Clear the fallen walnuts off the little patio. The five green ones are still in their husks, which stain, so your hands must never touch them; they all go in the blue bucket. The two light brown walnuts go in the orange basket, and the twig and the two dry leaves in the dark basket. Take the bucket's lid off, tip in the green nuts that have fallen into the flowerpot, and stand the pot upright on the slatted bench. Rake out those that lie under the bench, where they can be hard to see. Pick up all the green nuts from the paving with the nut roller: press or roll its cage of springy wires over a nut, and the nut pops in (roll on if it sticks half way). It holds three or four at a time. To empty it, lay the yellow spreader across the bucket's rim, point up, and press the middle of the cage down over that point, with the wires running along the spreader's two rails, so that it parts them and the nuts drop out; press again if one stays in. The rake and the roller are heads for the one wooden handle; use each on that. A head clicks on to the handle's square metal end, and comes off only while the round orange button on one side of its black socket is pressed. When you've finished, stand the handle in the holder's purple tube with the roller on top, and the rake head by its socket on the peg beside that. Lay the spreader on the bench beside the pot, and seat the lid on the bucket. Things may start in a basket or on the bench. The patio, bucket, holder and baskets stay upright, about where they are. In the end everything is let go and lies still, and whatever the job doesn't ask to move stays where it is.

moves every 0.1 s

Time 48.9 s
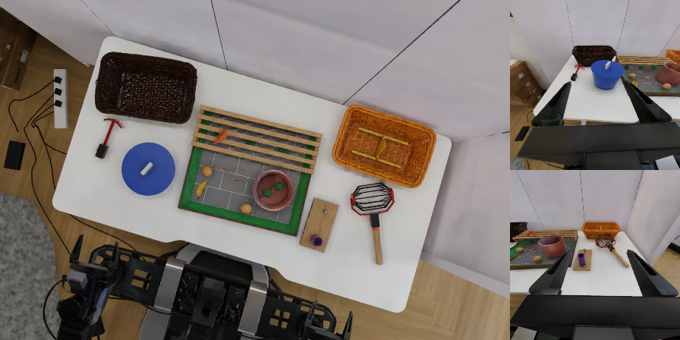C588 R553800165531500595595499469098 L389804212521507597598497479098

L503492502494502505460
L506485505487504510460
L512477515479507514460
L516474523474509517475
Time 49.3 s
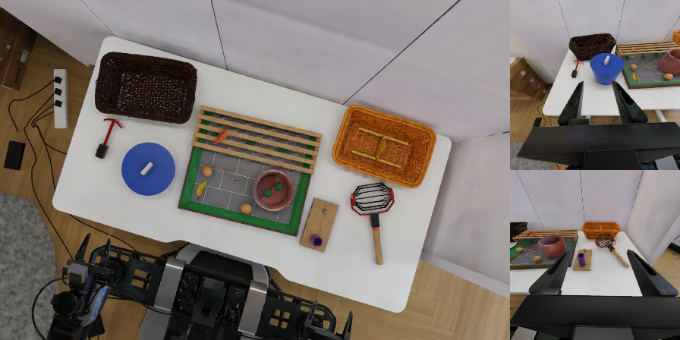C588 R553800165531500595595499469098 L392798215524529593596507473049

L521479536471511518487
L524484544471512517500
L522498554471510515500
L526507557471512514500
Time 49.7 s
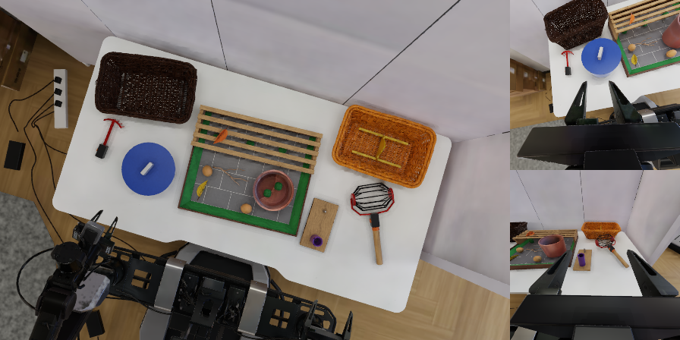C588 R553800165531500595595499469098 L401794232527566570587514453041

L527522558471513513500
L527530557472513511500
L524538549475511509500
L521540543479510507500
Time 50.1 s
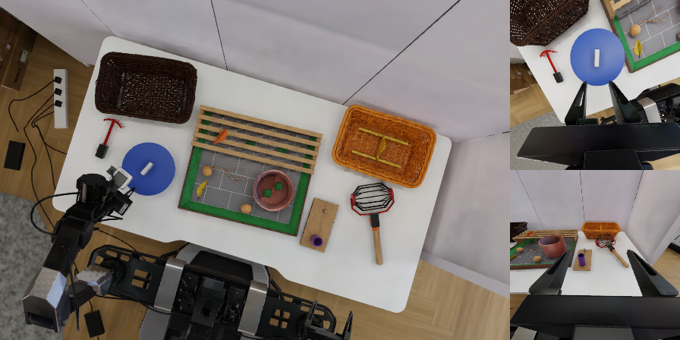C588 R553800165531500595595499469098 L410805253525589538576506435041

L515533528485508504500
L510524519490505502500
L505512507494502501500
L502503503
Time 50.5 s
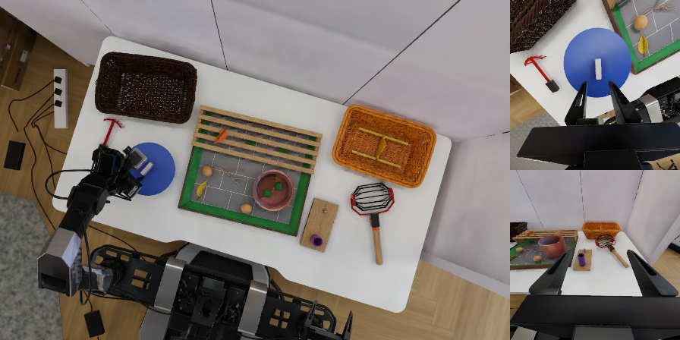C588 R553800165531500595595499469098 L413814259524594524572500430041

hold
hold
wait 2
L505510503500499500500
L509522506501497500500
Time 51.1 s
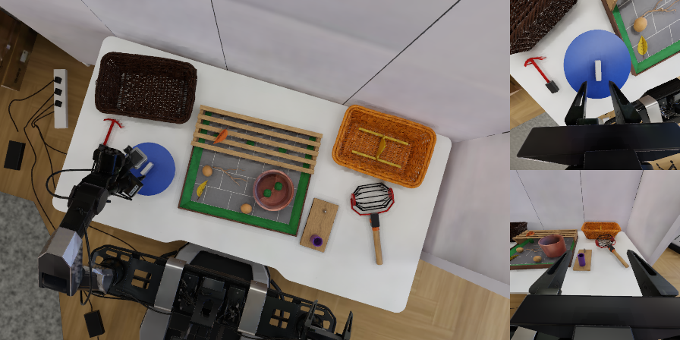C588 R553800165531500595595499469098 L414815260524594526573500431041

L510530506
L508533504498498501500
L506526504
L505521503
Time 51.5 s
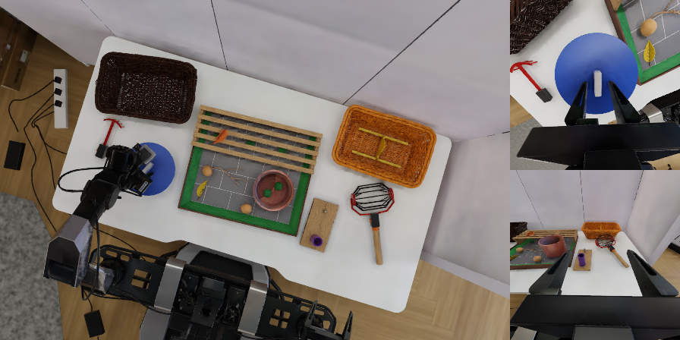C588 R553800165531500595595499469098 L417825262524594526574499433041

L502512502500500501460
L501506500500500501460
L500502500500500501474
L500501500500500500489
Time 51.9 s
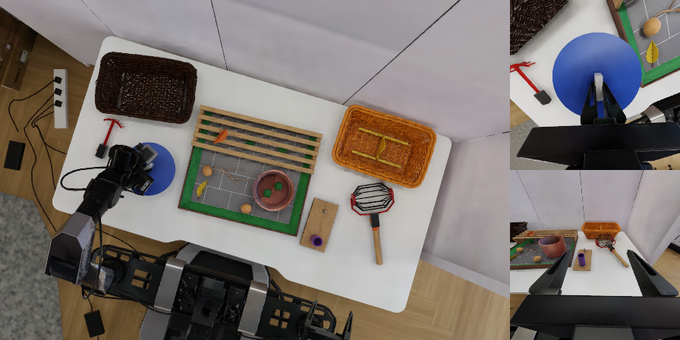C588 R553800165531500595595499469098 L418827263523594526574500433012

L500502500500500500489
L500502500500500501489
L500493499
L500484499
L500476500
L501472503
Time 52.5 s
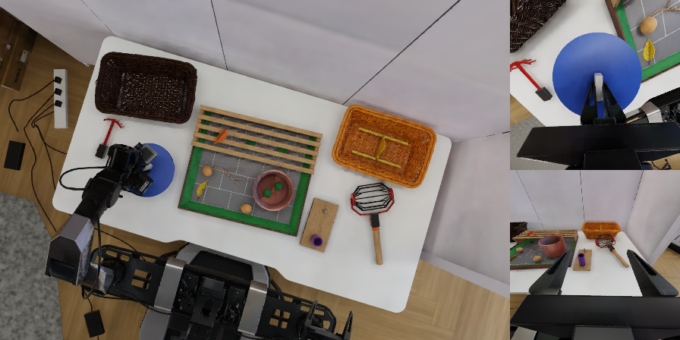C588 R553800165531500595595499469098 L417823262522595523574499433012

L501479503
L501489503
L500496501
L500497501
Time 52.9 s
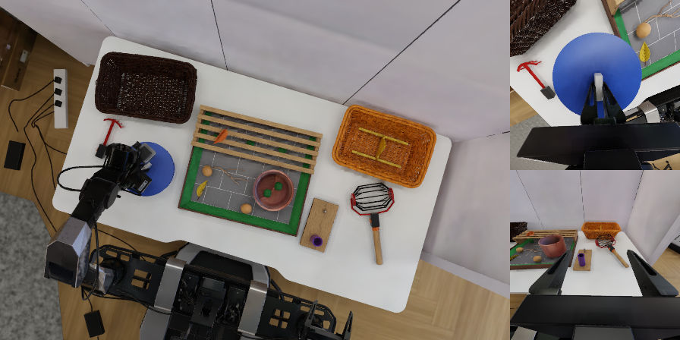C588 R553800165531500595595499469098 L418820262523594524574500433012

L500497501
L500497501
L500498501
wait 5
L489499493499498500490
L478499487499497500490
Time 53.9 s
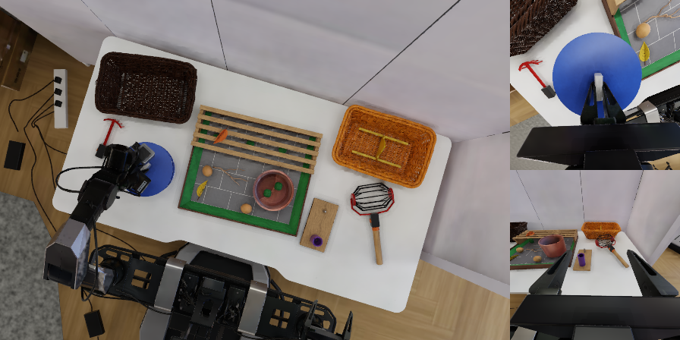C588 R553800165531500595595499469098 L416819261522594525575500433012

L459499477498495500490
L448500470497494500490
L442499467496493500490
L442499465496492501490
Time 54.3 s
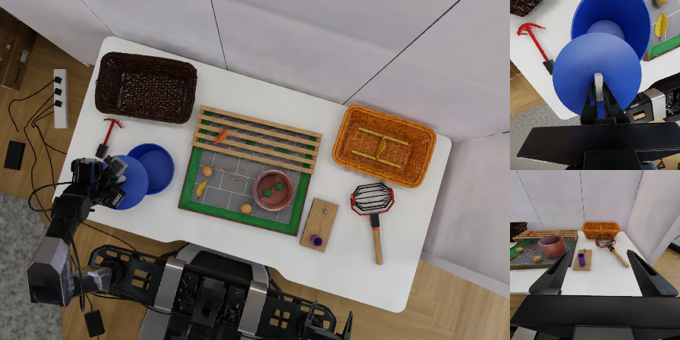C588 R553800165531500595595499469098 L397818251520595524578499438012

L442501465496495501490
L444502464496498501490
L451508467497505503490
L458513470498513504490
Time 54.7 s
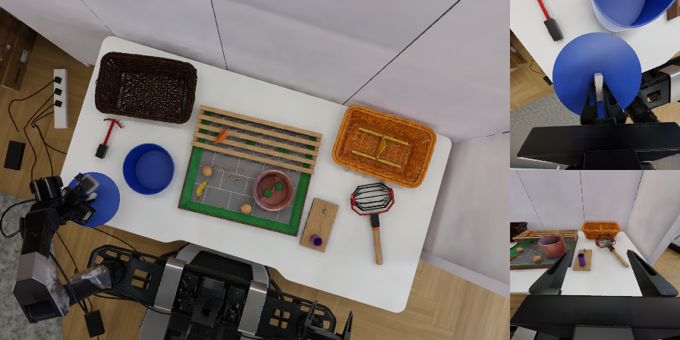C588 R553800165531500595595499469098 L376819238516597520573502432012

L482533490500507499490
L502550510503497494490
L513556516503496493490
L514553510501497494490
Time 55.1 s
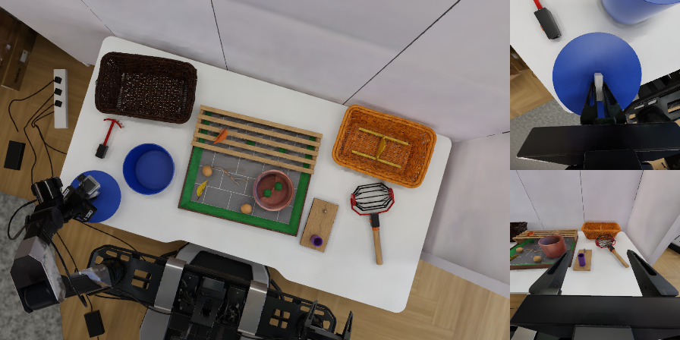C588 R553800165531500595595499469098 L375835242520594526574503433012

L510540504500499496490
L506531498498500497490
L503523496
L502518497
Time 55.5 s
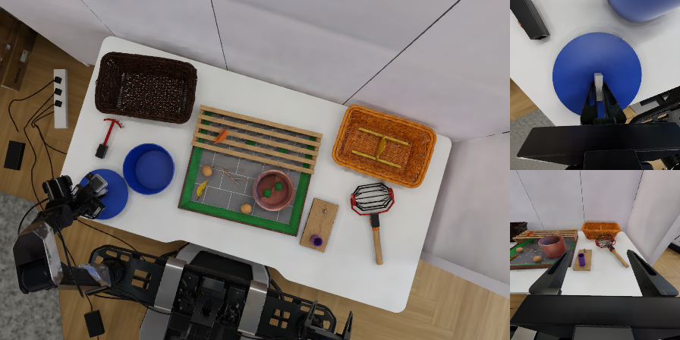C588 R553800165531500595595499469098 L376846243522594526574501433012

L502511498499500499529
L502506498499500499529
L501503498499500499522
L501502498
